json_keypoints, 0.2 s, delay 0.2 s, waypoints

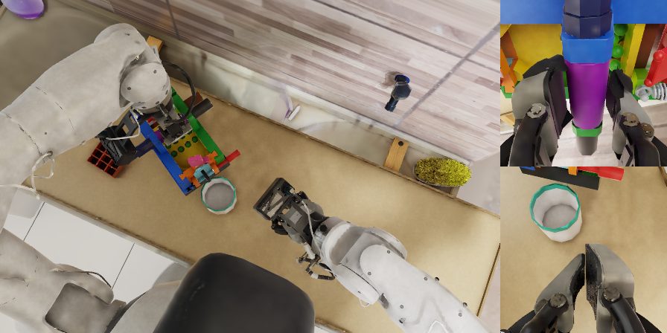R 316 16 187, 21 78 -59, 97 -26 0, 0. L 369 248 185, -7 -13 -99, 49 86 -15, 29. Camera 189 1 1060, 19 8 -98, 40 -91 0
{"right": {"points": [290.3, -77.9, 257.7, 305.9, 18.3, 187.0, 325.2, 13.1, 186.9]}, "left": {"points": [376.8, 264.2, 303.7, 380.7, 269.3, 181.4, 356.5, 227.4, 188.6]}}

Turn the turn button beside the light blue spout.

{"right": {"points": [289.4, -78.8, 257.4, 305.2, 17.6, 187.0, 324.5, 12.3, 187.0]}, "left": {"points": [356.8, 233.7, 324.7, 366.5, 247.9, 205.5, 356.4, 230.4, 204.3]}}
